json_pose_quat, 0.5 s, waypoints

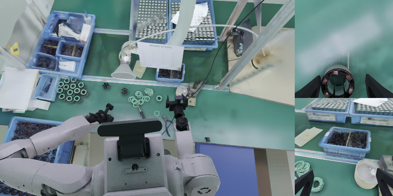R 452 -248 176, 94 0 -33, 1 -100 2, 89. L 389 202 46, 30 -27 -91, -64 -77 2, 61. Camera 39 -44 1306, 35 -2 -94, -9 -100 -1
{"right": {"position": [0.452, -0.248, 0.176], "rotation": [0.005, 0.815, 0.007, 0.579], "gripper": 0.089}, "left": {"position": [0.389, 0.202, 0.046], "rotation": [0.079, 0.920, -0.333, 0.193], "gripper": 0.061}}

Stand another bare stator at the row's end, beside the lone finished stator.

{"right": {"position": [0.452, -0.248, 0.177]}, "left": {"position": [0.559, 0.102, 0.082], "rotation": [0.072, 0.920, -0.330, 0.198], "gripper": 0.063}}
